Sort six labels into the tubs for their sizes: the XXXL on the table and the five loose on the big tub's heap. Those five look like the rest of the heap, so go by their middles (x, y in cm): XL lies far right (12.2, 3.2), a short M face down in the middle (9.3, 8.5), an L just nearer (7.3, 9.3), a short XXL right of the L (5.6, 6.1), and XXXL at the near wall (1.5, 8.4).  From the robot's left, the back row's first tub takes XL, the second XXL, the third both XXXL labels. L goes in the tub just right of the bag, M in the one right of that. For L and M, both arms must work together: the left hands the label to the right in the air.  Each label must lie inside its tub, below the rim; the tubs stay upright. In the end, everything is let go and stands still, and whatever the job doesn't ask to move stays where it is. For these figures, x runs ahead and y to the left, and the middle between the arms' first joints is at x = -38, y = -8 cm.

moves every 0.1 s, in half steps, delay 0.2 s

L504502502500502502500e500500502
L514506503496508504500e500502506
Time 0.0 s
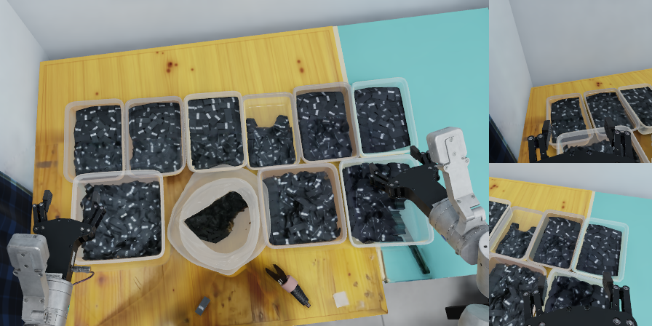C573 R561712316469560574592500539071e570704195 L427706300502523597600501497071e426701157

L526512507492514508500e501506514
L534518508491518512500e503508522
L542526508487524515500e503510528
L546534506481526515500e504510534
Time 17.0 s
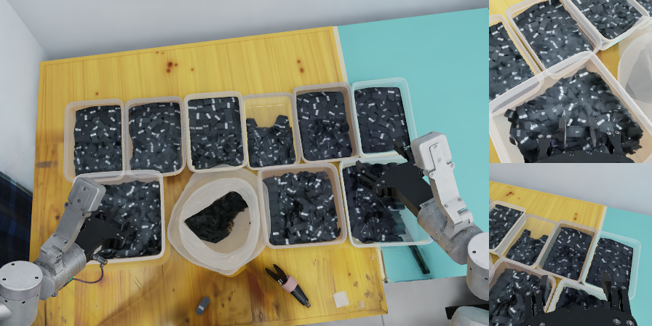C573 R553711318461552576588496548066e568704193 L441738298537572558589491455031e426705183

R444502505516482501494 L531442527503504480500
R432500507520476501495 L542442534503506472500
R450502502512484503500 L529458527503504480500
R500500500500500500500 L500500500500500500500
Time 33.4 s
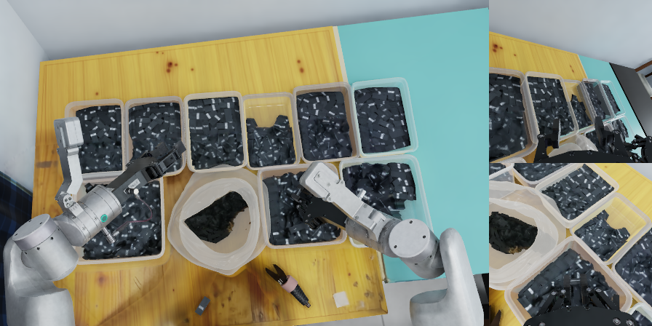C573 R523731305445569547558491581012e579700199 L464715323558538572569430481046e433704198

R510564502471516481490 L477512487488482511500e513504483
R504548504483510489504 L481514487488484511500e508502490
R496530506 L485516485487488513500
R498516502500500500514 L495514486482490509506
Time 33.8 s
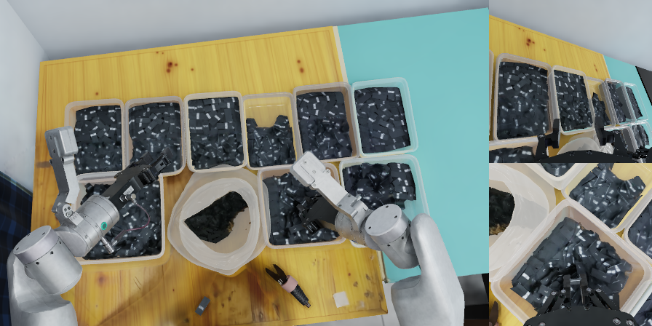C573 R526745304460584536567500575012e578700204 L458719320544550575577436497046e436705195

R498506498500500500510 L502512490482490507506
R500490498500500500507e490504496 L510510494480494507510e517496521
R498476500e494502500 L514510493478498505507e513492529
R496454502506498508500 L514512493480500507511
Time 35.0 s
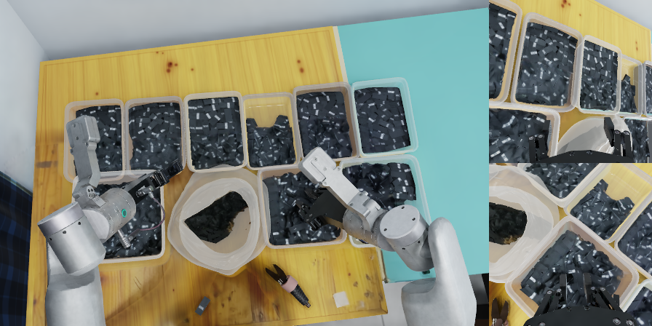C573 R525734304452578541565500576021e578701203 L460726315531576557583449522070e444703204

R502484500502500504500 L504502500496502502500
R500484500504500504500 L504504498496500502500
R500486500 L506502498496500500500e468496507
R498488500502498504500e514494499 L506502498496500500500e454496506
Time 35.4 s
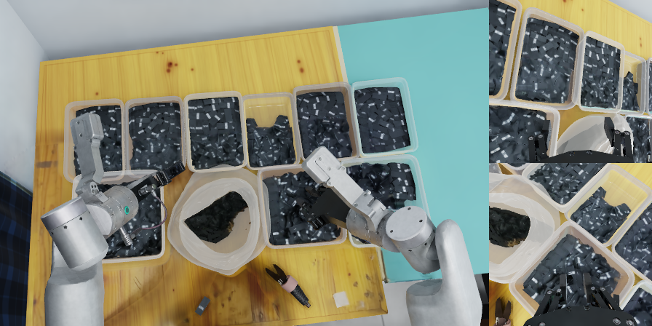C573 R525731304451576542565500576021e578700202 L460727315530579554584452524070e440702206

R500490500e514494501 L494504500
R504498500
hold
hold
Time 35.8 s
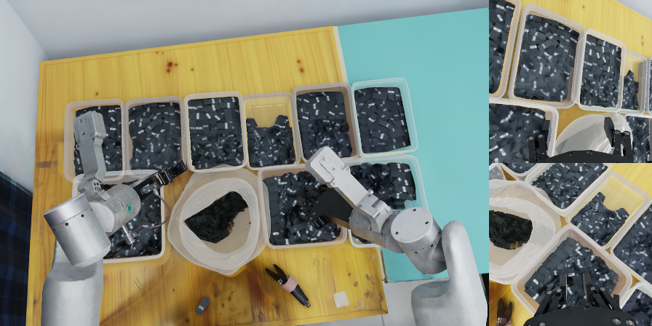C573 R525729304449575543564500577021e580700202 L461727315530580553584452525070e436702207

hold
L502506498
L502512500
L500518498e462496498
L500518498e450494498
L494518498
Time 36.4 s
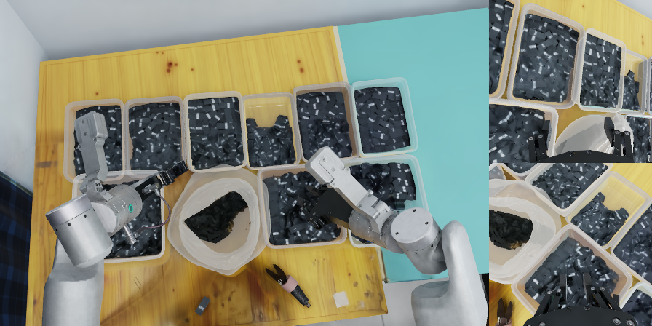C573 R525729304449575543564500577021e580700202 L462728315530579553584452525070e435702206

L500516500
L500510500e466492504
L500512498e458490502
L494514500
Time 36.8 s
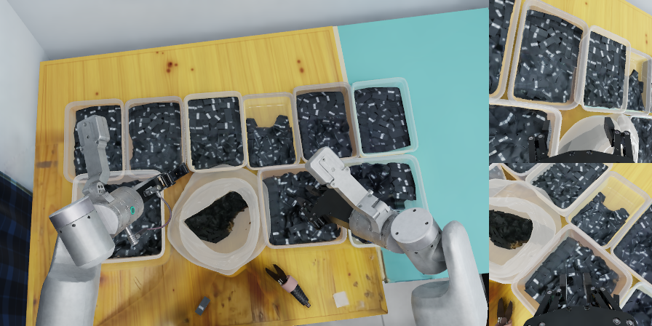C573 R525729304449575543564500577021e580700202 L462731315530579553584452525070e428701206

L500516498
L500516500
L500518498e482494501
L498518498e480494501
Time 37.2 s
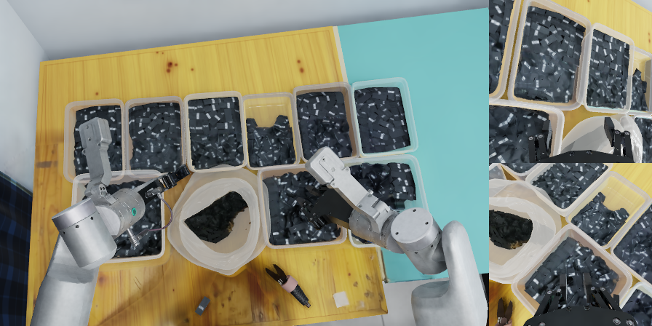C573 R525729304449575543564500577021e580700202 L462733315530580553584452524070e423700206

L496510500
L500508500
L500512500
L500516500
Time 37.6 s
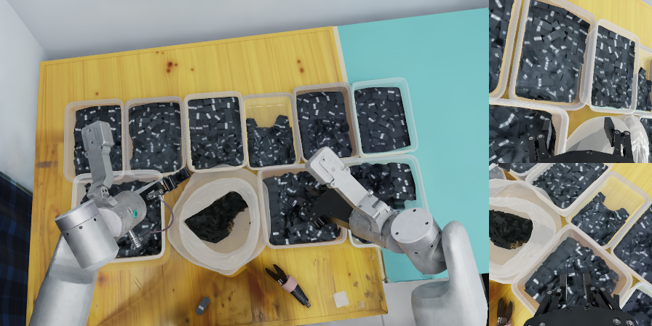C573 R525729304449575543564500577021e580700202 L462736314530580553584452525070e421699205

L498518498
L500518498
L500518498
L500512498
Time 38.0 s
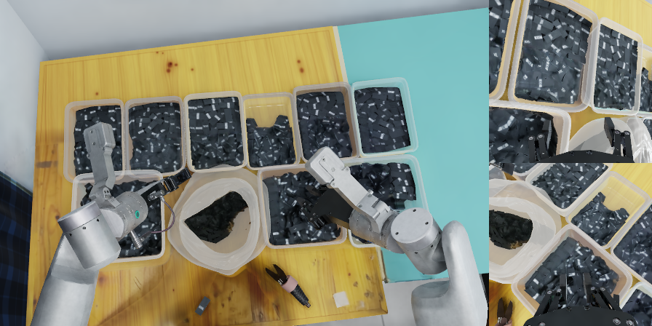C573 R525729304449575543564500577021e580700202 L462739315530580553584452524070e421699205

L498510498
L498512498
L498514498
L498514498
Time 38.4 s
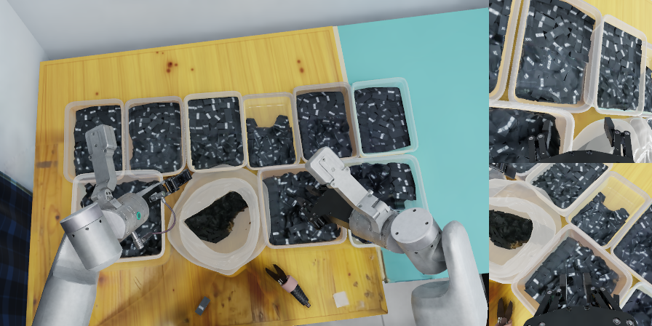C573 R525729304449575543564500577021e580700202 L462741315530580553584452524070e421699205

L498510498
L498506498
L498506498
L500504498
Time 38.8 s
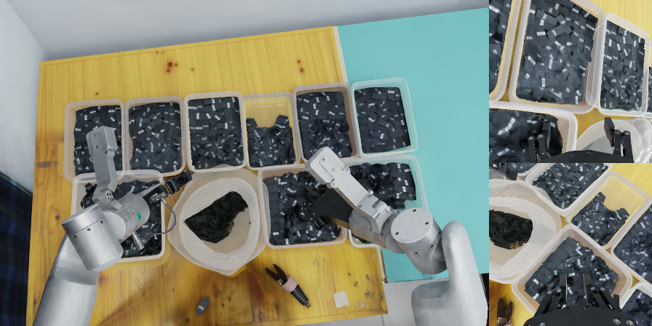C573 R525729304449575543564500577021e580700202 L462742315530579553584452524070e421699204

L500504498
L500504498
L500504498
hold
L500498498
L500492498
L494494498498500502500
L490496498498498504500
L484498499498498508500
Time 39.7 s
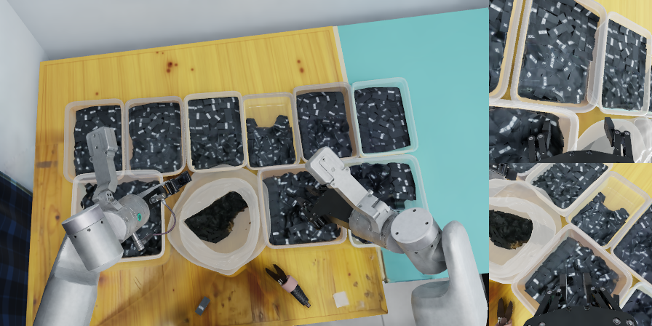C573 R525729304449575543564500577021e580700202 L461742314529580552585453525070e421699204

L482498499498498508500
L482500499498498510500
L480500497498496510500
L480500497500496510500
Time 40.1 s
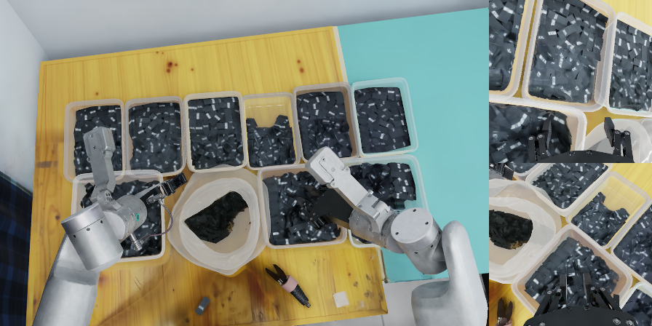C573 R525729304449575543564500577021e580700202 L458743313524582551587458527070e421699204

L482500497500496510500
L488468497501498514480
L494436498503500520480
L492442500509502522480
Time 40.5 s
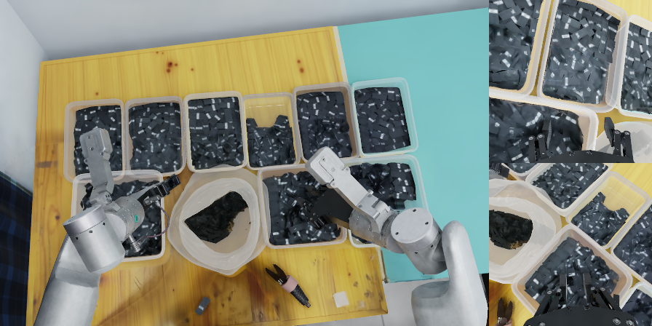C573 R525729304449575543564500577021e580700202 L454743312515585551589466530067e421699204

L480472497511502526490
L470494491507502528489
L476496491505502522493
L480494493505500518495
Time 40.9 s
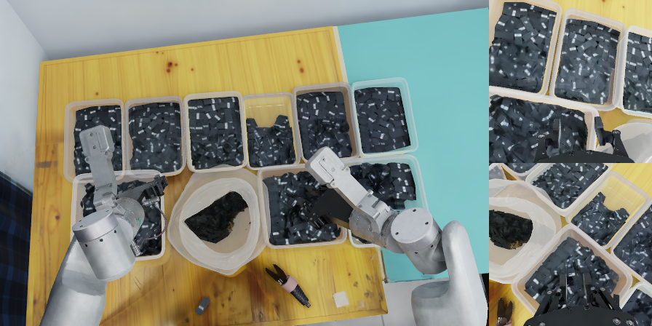C573 R525729304449575543564500577021e580700202 L450735311500584555594481529044e421699205

L490496496502500510500
L494496498502502508493
L488496499504500510494
L486494497505500512500e508506490
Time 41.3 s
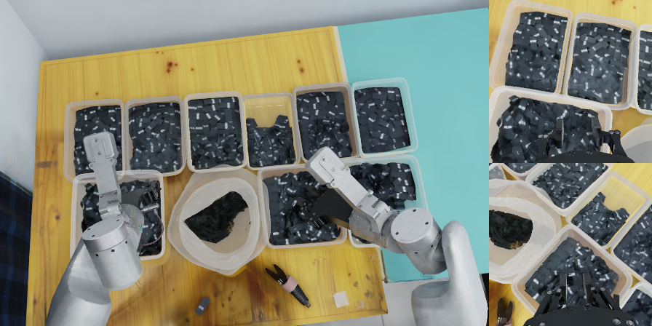C573 R525729304449575543564500577021e580700202 L446735310491582556596491528037e419699203

L488496495503500512500e511508487
L492496494502500510500
L494496498502500506500
hold
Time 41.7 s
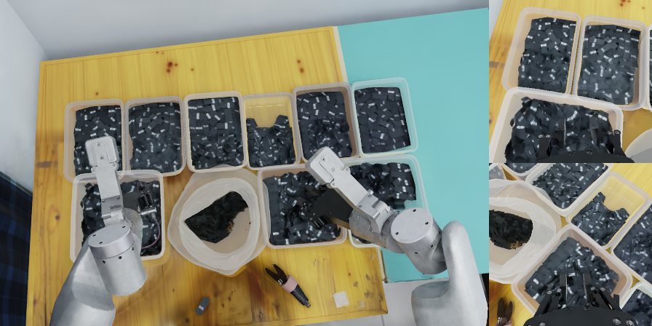C573 R525729304449575543564500577021e580700202 L443735309484580558596499528033e420700202

L500496502
L500496502
L500496502
L500496502
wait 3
L498504502
L498510500
L498516500
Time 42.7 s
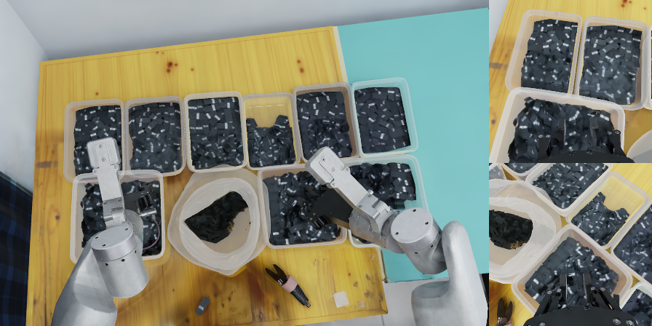C573 R525729304449575543564500577021e580700202 L443735309483579559596500528033e420700201

L500518498
L500518498e511508487
L500518498e513508485
L504520496
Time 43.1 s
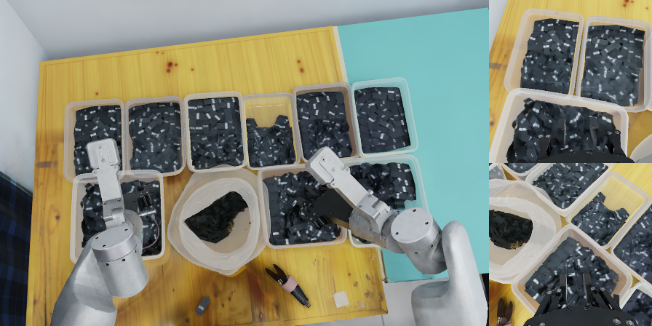C573 R525729304449575543564500577021e580700202 L442737309482579559596501528033e419700201

L500520496500502498500
L500520498
L498518496e510506490
L500518498e516506491
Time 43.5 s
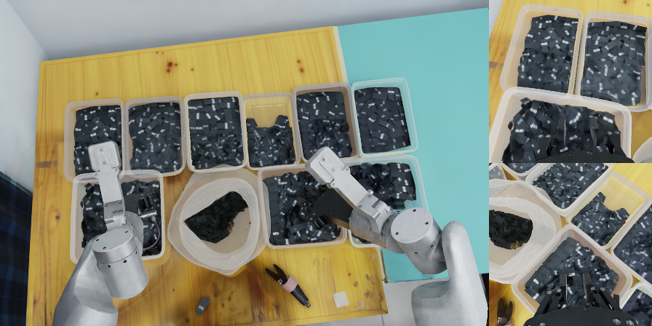C573 R525729304449575543564500577021e580700202 L442740309483579559596500527033e420701200

L504520496
L500518498
L500518498
L500518498
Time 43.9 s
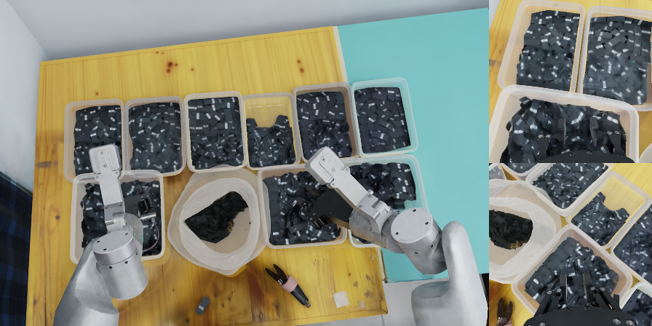C573 R525729304449575543564500577021e580700202 L442743309483579559596500527033e421702198

L500514496
L502512498
L502512498
L502512498e512504493
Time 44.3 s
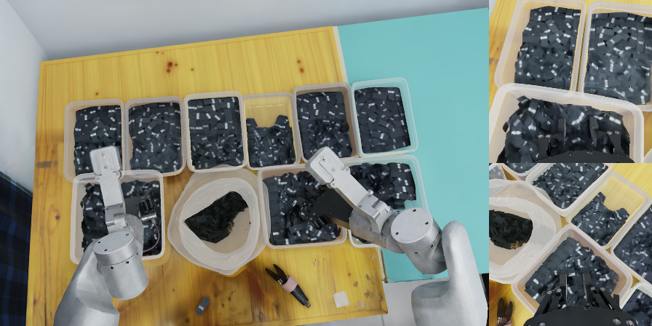C573 R525729304449575543564500577021e580700202 L441745309483579559596500527033e421702198

L500510498e512506493
L504512496
L502510498
L502512498
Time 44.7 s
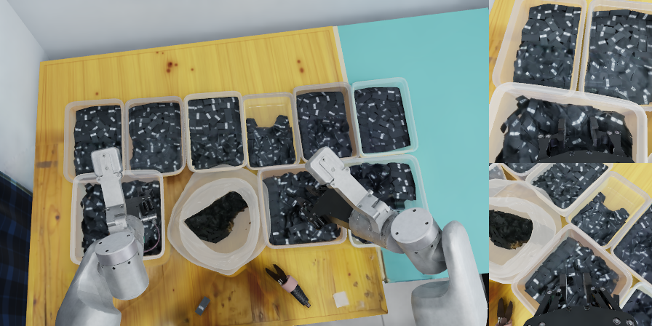C573 R525729304449575543564500577021e580700202 L441746309483579560596500527033e422702197

L502514496
L500500500
L500500500500500500500
hold
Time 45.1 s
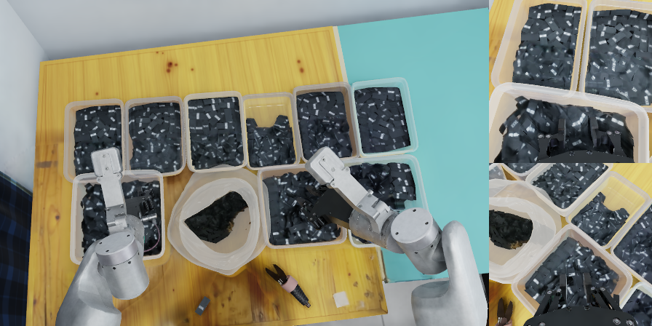C573 R525729304449575543564500577021e580700202 L441747310483578560596500527032e422702197

L502504498
L502506498500500500489
L502506498498500500489
L502508498498500500479
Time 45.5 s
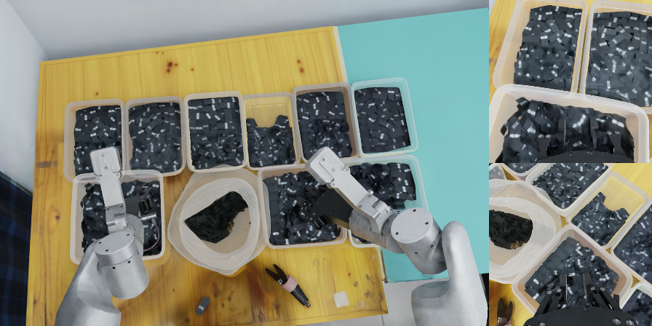C573 R525729304449575543564500577021e580700202 L441746310483578560596500528031e422702197

L500508500498500500484
L500506502500500500491
L500504500
hold
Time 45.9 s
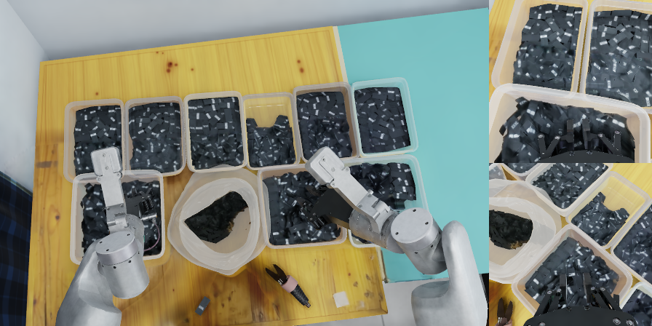C573 R525729304449575543564500577021e580700202 L441747310483578560596500528012e422702198

hold
L500502500500500500504
hold
L498458500506498502500
L496412498512496503500
L485402517516492503500
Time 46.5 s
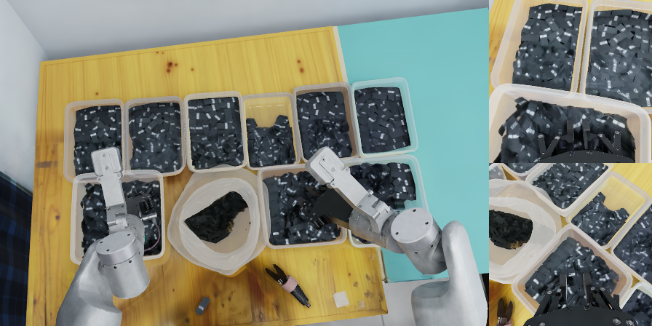C573 R525729304449575543564500577021e580700202 L441746310482578560596500528012e423702198

L475418533514492503500e521502515
L464446550512492503500e517496529
L463466560512492501500
L458478556508492502500
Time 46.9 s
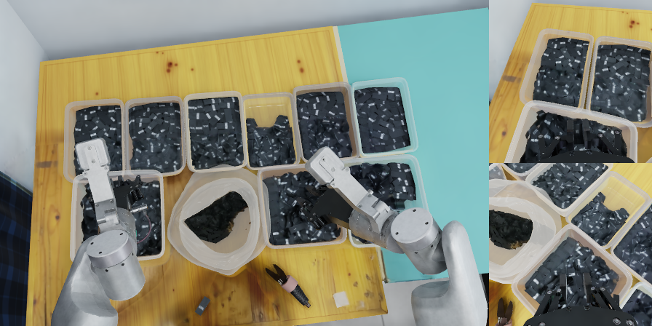C573 R525729304449575543564500577021e580700202 L437731313477572566595501532012e424702199

L459486558506492502500
L455494562506490502500
L459498558506492502500
L466514554500494500500
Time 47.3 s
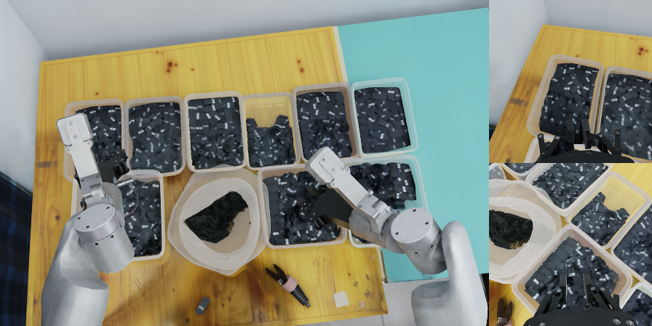C573 R525729304449575543564500577021e580700202 L429729325473568568593500537012e424700206

L472532551496494498500
L480530545496496498500
L486538539494498496500
L490550539490498494500
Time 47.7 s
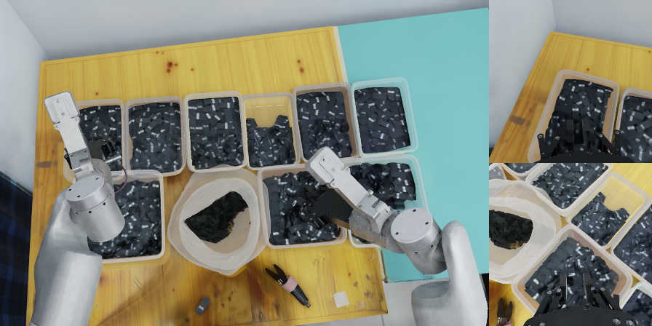C573 R525729304449575543564500577021e580700202 L423734335470569566591500541012e424696215

L490556537488498495500
L495528526494498496500
L499514512
L504516506
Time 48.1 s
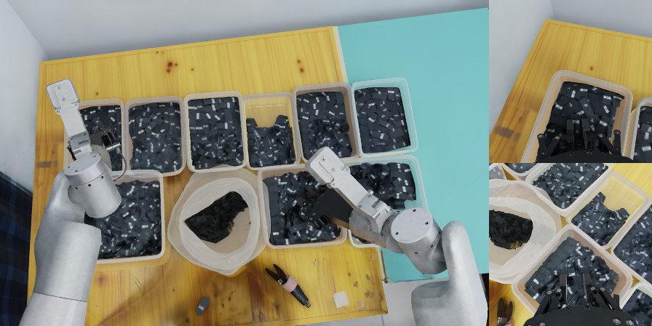C573 R525729304449575543564500577021e580700202 L420745341472575560591500542012e425691223

L502514502502500500514
L502502504502500500514
L502496504500500500510
L502494502
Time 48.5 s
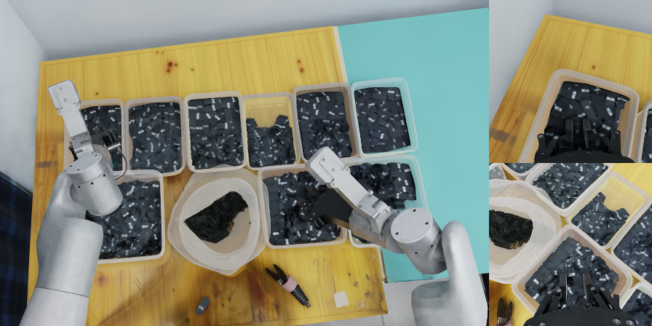C573 R525729304449575543564500577021e580700202 L420748342472575560590500543018e426690224

L504492504
L504494504
L502496502
L500486502
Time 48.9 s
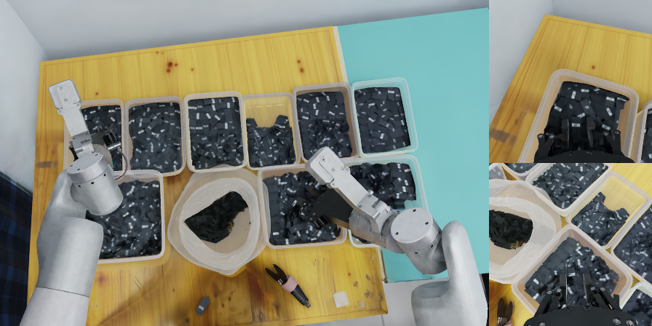C573 R525729304449575543564500577021e580700202 L420748342472575560591500542024e426690224

L500474502
L504432492506500502500
L505396482510500506500
L516404459512500505500
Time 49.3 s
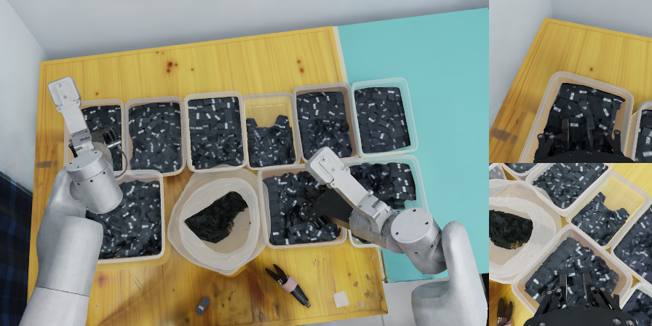C573 R525729304449575543564500577021e580700202 L421743341472575560591500543024e426691223

L525426441510498504500
L531468431
L531490433502496500500
L533502430
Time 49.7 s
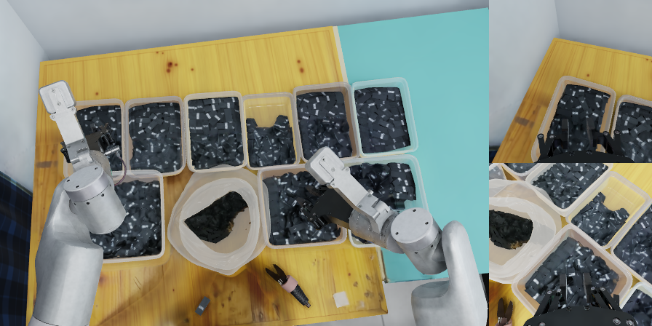C573 R525729304449575543564500577021e580700202 L424726333468569565590501544024e426696215

L524502453
L522510453
L527514441
L531518433e525522437
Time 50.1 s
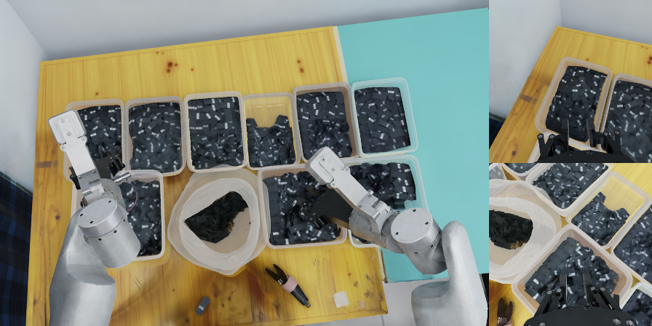C573 R525729304449575543564500577021e580700202 L429725321467569565589500545024e429701205

L522514451e526516451
L520514459
L514510463
L516510465
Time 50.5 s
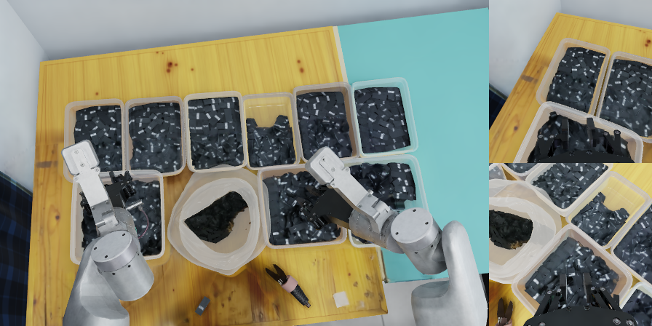C573 R525729304449575543564500577021e580700202 L434728311467569565589500545024e432704196

L513508471
L509506476
L505506480e517504477
L505506484e519504479
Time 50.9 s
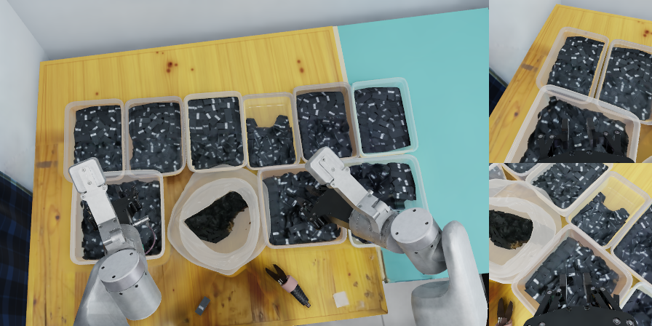C573 R525729304449575543564500577021e580700202 L437729305467569565589500545024e433705190

L509506484
L505504486
L505504486
L506502490
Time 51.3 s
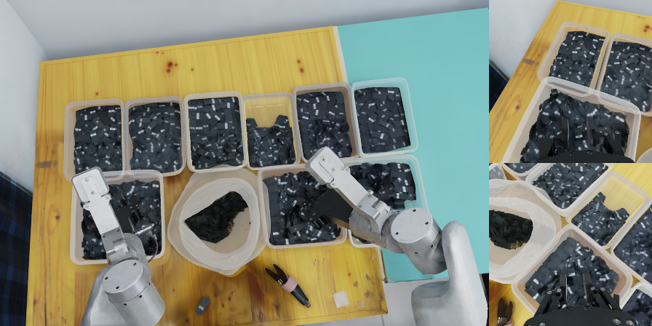C573 R525729304449575543564500577021e580700202 L438730302467569565589500545024e435706187

L502502494
hold
hold
hold
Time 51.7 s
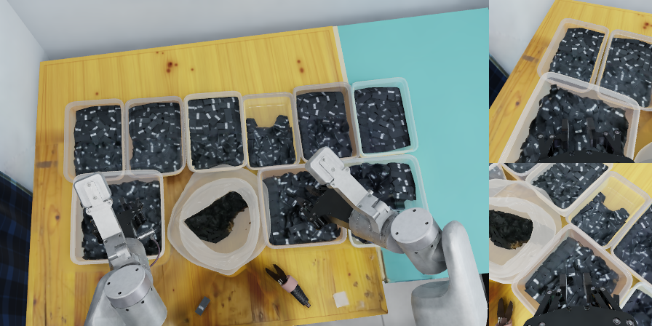C573 R525729304449575543564500577021e580700202 L438730300467569565589500545024e436706185

hold
L500506500
L500512502500498500500
L500516502
L502516502498498498500
L502516502
L500514504498498498500
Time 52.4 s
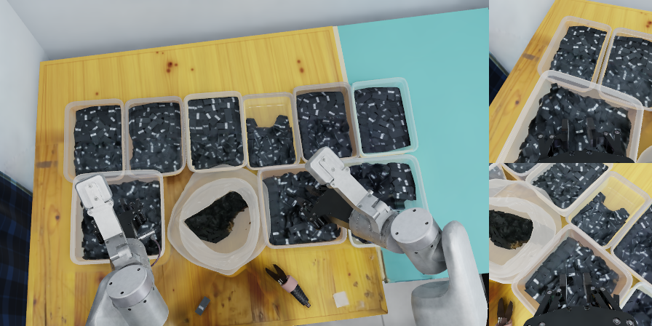C573 R525729304449575543564500577021e580700202 L438733300466569564589500546024e436706185

L500512502e512500503
L500512504498498498500
L500516502
L500516502498498498500
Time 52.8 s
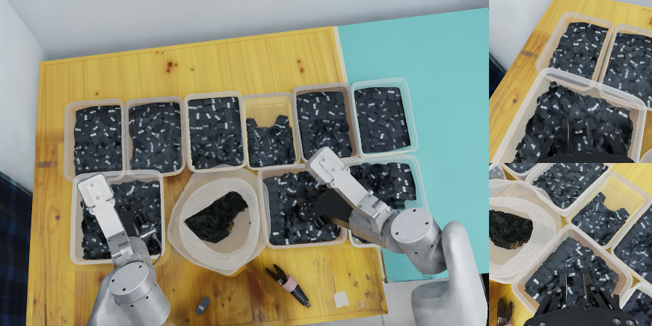C573 R525729304449575543564500577021e580700202 L438735301466570563588500547024e437706186

L500514502
L500516504498498498500
L498516504
L500512504
